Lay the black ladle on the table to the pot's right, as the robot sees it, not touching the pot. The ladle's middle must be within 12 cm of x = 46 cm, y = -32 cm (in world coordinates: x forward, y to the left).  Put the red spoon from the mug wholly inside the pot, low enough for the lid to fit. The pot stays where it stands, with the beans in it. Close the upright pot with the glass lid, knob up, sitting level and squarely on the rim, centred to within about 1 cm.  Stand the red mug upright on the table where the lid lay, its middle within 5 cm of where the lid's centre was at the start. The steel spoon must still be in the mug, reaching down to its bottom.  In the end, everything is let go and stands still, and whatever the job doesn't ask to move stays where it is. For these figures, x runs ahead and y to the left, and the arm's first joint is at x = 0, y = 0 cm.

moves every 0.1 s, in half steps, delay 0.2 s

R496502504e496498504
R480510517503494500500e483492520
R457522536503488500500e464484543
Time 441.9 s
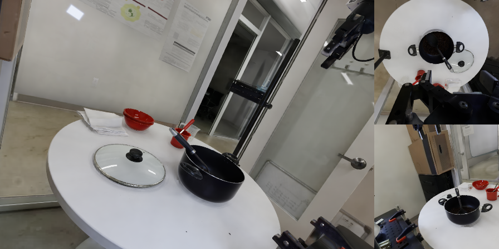C515 R587463393477597509434491425088e637387273

R427538560506478500500e439478572
R401558582506470500500e412474602
R380582601508464500500e389478632
R364610614508462500500e372488655
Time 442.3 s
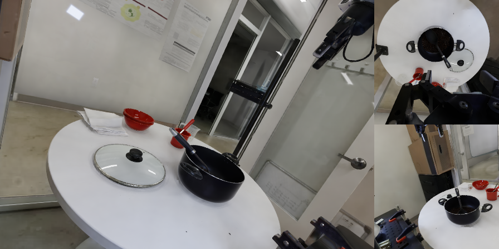C515 R583465395476597509437492422088e634386275

R356640619510458498500e358504672
R353668617507458498500e353526683
R356694608506458500500e354550687
R363714592506460503500e363572684
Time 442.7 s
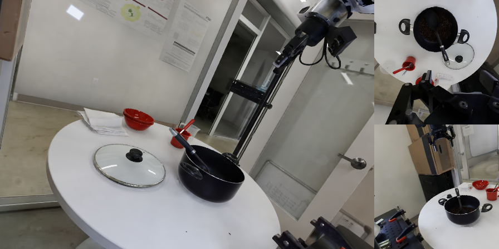C515 R561482408474596509455496411088e617384295

R375726577507462504500e371592673
R388726558507466504500e383606657
R402718541506470503500e399614639
R418700527504474504500e415612616
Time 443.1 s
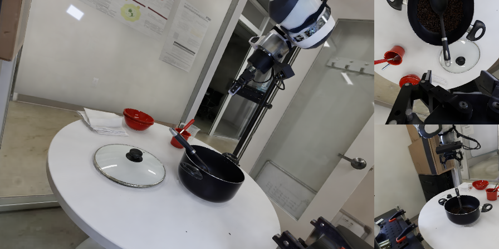C515 R542514418472596506473498404088e598392319

R435672518504480504500e433604594
R452634515504486504500e453586571
R468586516504490504500e472562548
R478542517504494507500e486536528
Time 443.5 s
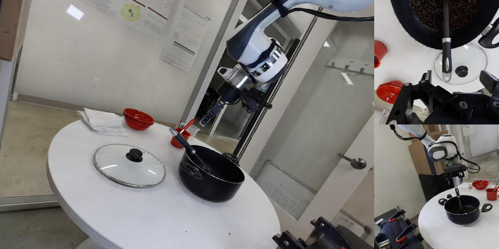C515 R531545418472596503485498401088e585407336

R485510521504496507500
R489492520504498507500
R492488517503498506500
R493492513
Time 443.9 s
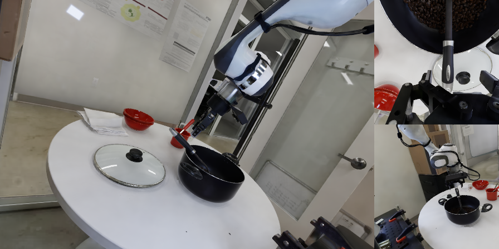C515 R528555418471596502488499401088e581413341

R496494510
R497496509
R499498504
hold
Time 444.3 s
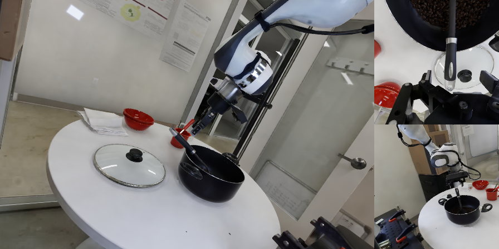C515 R528553420470595503488500401088e581413341

hold
hold
hold
hold
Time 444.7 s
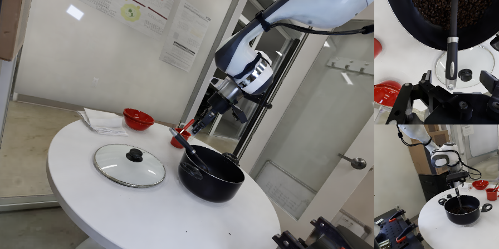C515 R528553420469595503488500401088e582413341

hold
hold
R494518500500500500464
R487534502500500500464
R483548503500502500466
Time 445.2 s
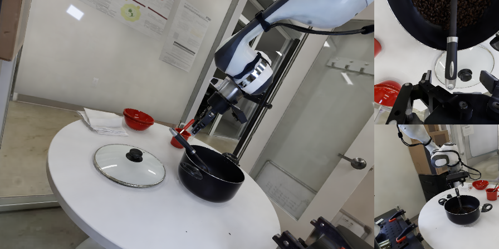C515 R527553420469595503489500401087e582414341

R483552506501502499476
R486550509503502500485
R487542510504502499495
R487532510
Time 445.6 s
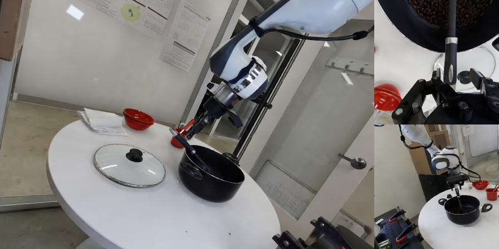C515 R525559419469595502488498401055e580417343

R490520510
R490514510
R492514509
R493516507
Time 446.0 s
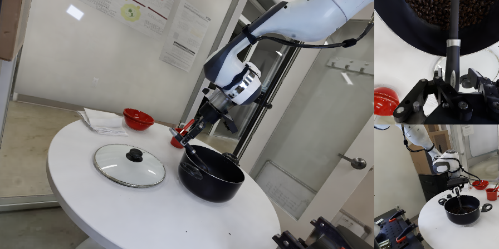C515 R524564419469595502488498401052e578421345

R493518507
R493516507
R496512507
R496506507
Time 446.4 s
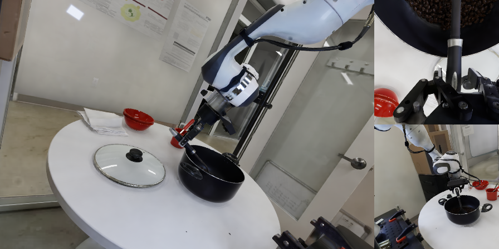C515 R523566419469595502488498401052e578423346

R497502506
R497500506
R499500504
hold
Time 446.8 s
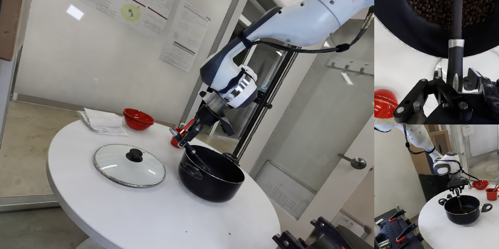C515 R523567420469595502488498401052e577424347

hold
hold
hold
hold
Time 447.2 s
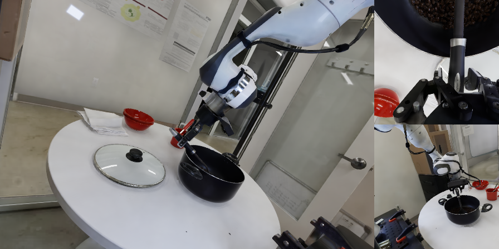C515 R523567420469595504487500401052e577424347

hold
R501500499500500500460
R503500500500500500460
R503500500500500500460
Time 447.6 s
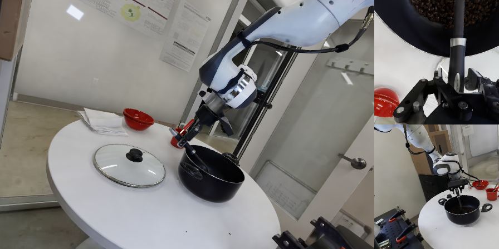C515 R522567420469595504487500401051e577424347

R503500500500500500460
R503500500500500500469
R503500500500500500472
R497486500498500493472
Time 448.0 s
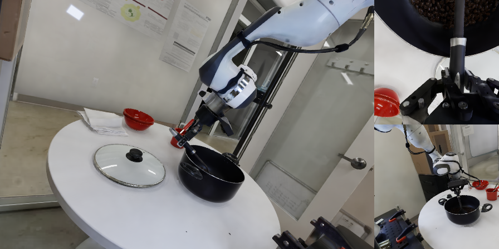C515 R522567420469595504487500401028e577424347

R490474502497500483472
R482458502495500470490
R472444500492502459490
R467438499492502453490
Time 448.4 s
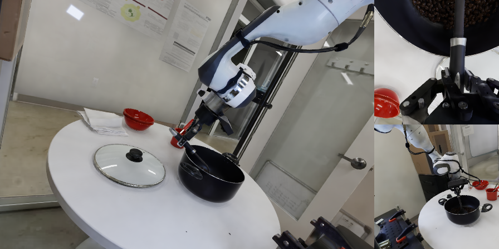C515 R522567421473596504488501401028e574424345

R470436502494504449490
R480442506494506446490
R487452513495506445490
R499472518498508459490
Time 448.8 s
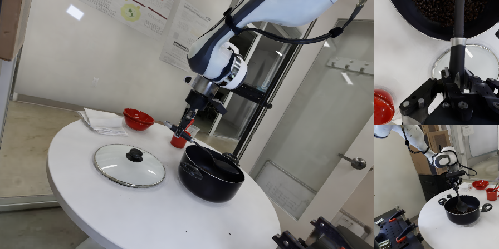C515 R517560420490599501491500400028e565424337

R506490523501508473490
R516502521501508482490
R521502518500506486490
R521498515501506487490
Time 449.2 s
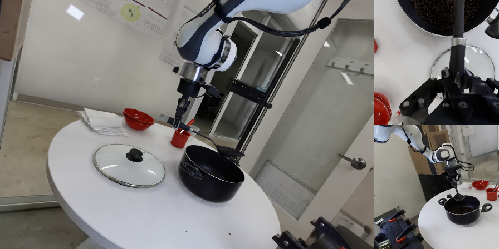C515 R513554419508600498491499400028e559427332

R516494513501506490490
R511492508501506493490
R504494504501504496490
hold
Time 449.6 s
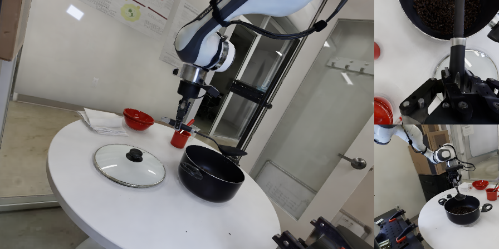C515 R515554421512599498489500401028e558429333

hold
hold
hold
hold
